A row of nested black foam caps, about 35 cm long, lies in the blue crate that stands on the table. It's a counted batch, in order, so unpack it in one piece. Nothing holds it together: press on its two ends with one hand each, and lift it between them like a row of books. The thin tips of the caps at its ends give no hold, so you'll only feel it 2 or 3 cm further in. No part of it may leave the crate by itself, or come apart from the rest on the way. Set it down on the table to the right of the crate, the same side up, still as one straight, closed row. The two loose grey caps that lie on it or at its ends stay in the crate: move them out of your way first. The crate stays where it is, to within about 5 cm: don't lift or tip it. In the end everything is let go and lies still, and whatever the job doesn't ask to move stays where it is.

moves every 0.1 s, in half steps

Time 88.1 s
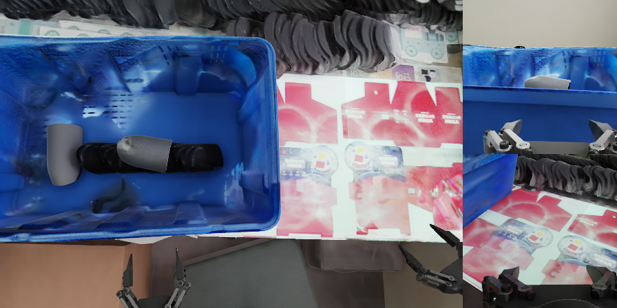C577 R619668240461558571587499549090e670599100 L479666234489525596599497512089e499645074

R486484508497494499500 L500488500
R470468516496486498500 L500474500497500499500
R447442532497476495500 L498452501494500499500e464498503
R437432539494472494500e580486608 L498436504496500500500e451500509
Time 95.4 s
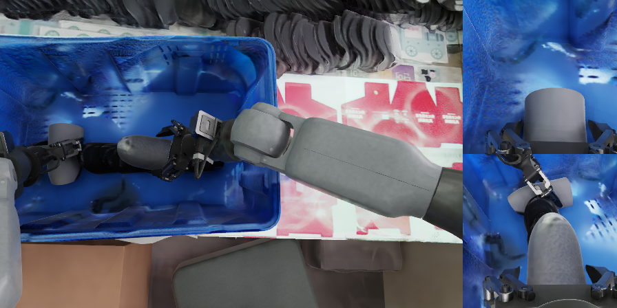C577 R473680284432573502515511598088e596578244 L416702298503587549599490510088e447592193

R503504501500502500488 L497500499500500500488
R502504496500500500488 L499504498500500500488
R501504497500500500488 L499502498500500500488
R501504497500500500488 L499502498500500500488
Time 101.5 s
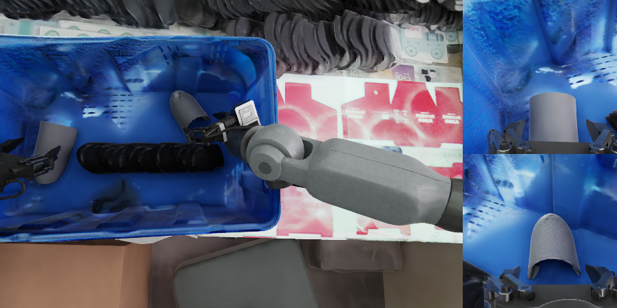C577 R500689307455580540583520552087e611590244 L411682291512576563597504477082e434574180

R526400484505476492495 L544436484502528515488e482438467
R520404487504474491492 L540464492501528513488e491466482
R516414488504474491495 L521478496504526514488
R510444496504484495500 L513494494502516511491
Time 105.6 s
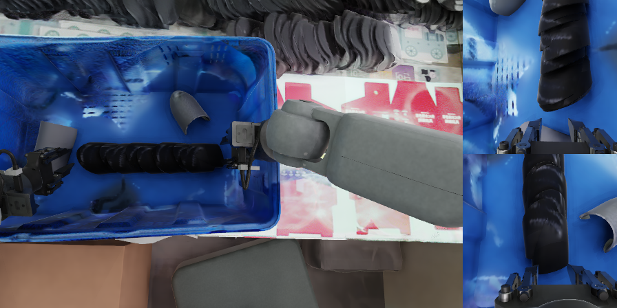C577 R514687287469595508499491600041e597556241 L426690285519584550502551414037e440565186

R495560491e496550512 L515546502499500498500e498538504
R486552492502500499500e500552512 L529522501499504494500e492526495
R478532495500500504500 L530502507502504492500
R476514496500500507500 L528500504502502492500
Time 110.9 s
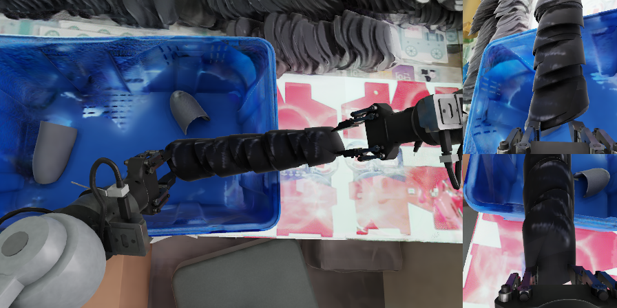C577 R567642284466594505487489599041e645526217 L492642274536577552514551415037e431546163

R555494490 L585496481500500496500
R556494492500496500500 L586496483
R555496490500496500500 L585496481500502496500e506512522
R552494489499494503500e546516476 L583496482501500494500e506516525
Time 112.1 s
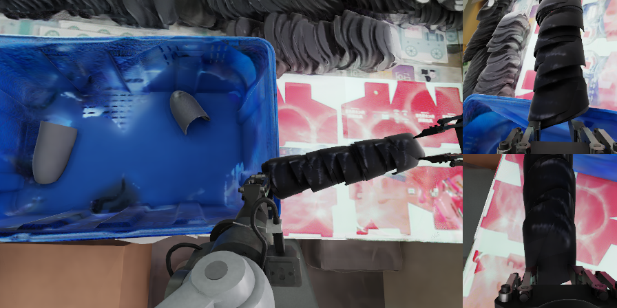C577 R608642281471596503478490597041e667532203 L535642266536575555522550416037e443547182

R549494491 L579494484
R551494492499496503500 L582494485502500496500
R550496493501496502500 L580492486
R550498493501496502500 L582494485e557476540
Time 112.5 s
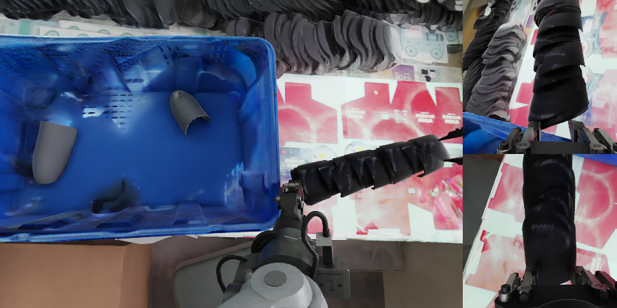C577 R622642280473596503475490596041e672536198 L549643263536575555524550417037e451546190

R551498492501496502500 L583492486502500496500e568468538
R547498492500496504500e535534476 L576492491
R546506491500494504500e536542478 L575500489502500496500
R544514494 L575506492
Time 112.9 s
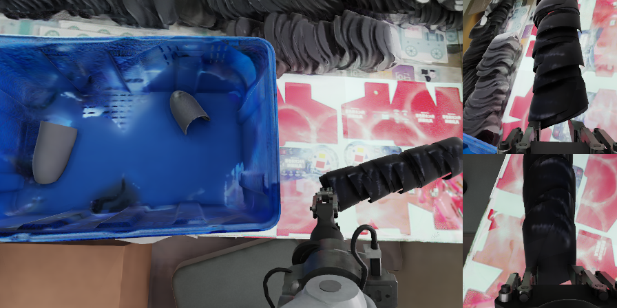C577 R635643280474596502472490596041e678541193 L563644260536575556525550417037e463544198

R541528494499496503500 L570520492502500496500e569492535
R536538494 L566530492504498495500e573492535
R521554492e523548495 L549544496
R513564490499498503500e525556499 L539554499
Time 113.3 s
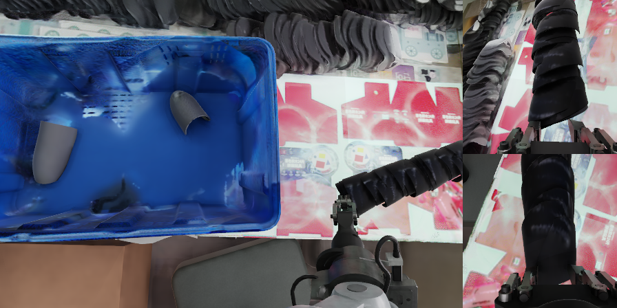C577 R644649280475597503471490595041e681546192 L573651258536573558527551418037e474545204

R499570491 L524560501
R490572495499498506500 L517562504
R486574492499498506500 L512562504
R485574491e507542515 L509564504
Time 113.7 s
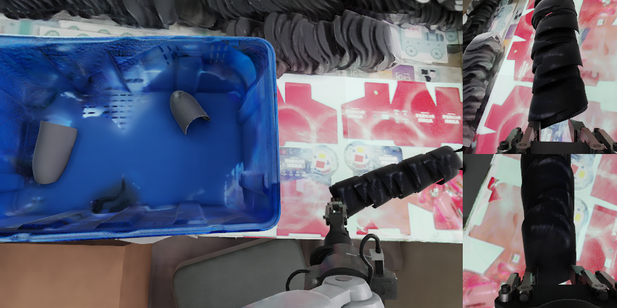C577 R647665280475597503470489595041e683554195 L576667258536574557527551418037e479557210

R484574489e503538517 L508564505e501568516
R482576490497500507500 L508564505e494574513
R484576489 L508564502
R482574490 L508562505
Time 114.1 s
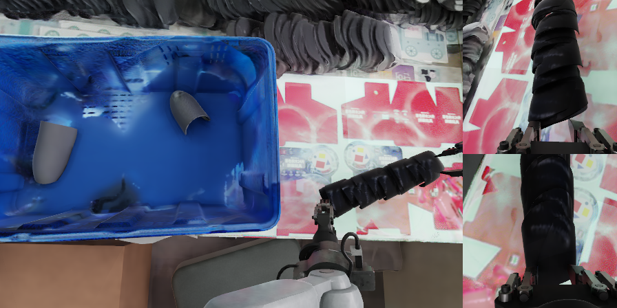C577 R646678280474597503471489595041e682558199 L575680257536574557527551418037e479568212

R484572489 L508562505
R484564489 L508554505e493570500
R485544491 L510534505e486560497
R485534491 L510526505
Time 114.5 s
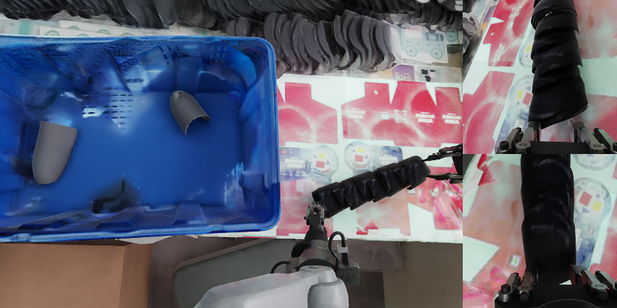C577 R647691279474597503471490595041e679560205 L575692257536574557527551418037e479581213

R483532496 L510520508
R482528494 L508520505
R484524493 L509516504e492532495
R484518493 L510512505e490534495
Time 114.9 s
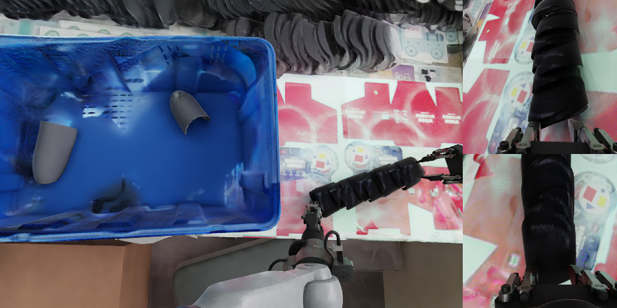C577 R647695279474597503471490595041e677562208 L575697257536574557526551418037e479585213

R482514494 L509508504
R483508496 L503504501
R488504496 L499500498
R493502497 L493498497
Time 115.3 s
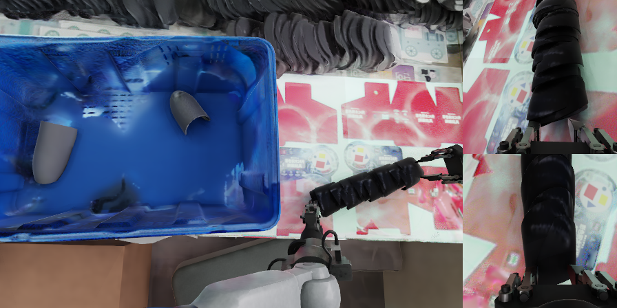C577 R647697280474597502470490595041e677562209 L575698258536573558527551419037e478588212

R499502498 L490498495e481506493
R502502499 L489500497e481508493
L493502500
L496502500
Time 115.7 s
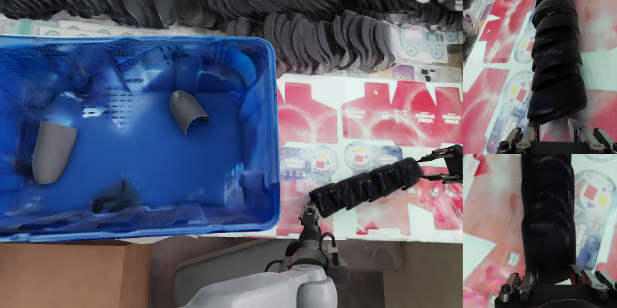C577 R647697280473596502470490595041e677562209 L575698257537573558527551418037e476589211

L494502501
L494502501
L496502500
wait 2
R507486500 L490490492
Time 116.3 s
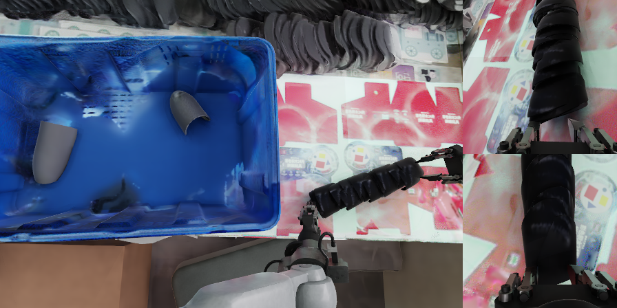C577 R647697280473596502470490595041e677563209 L574698257537573558527551418037e476589211

R515472502 L480480482
R518456506502500499512 L477466474499500498515
R518448506502500499512 L479460470499500498515
R513442506503500501525 L482456467500500500527
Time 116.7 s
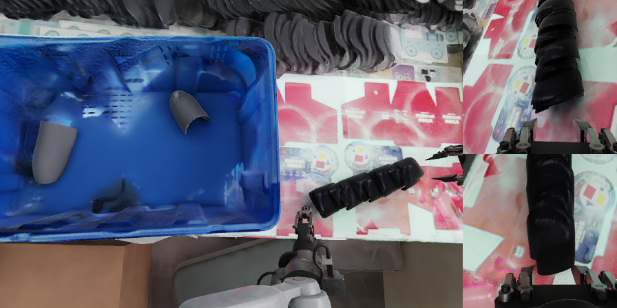C577 R651689279474597501469491595054e680561204 L569691252537573558528551418053e469584209

R513440506503502501519 L482456464500500500519
R512442504502502503526 L484456466501502497526
R510446505502500503517 L484458470502500499517e487450494
R509460506503500501516 L487468480500500500517e503448501
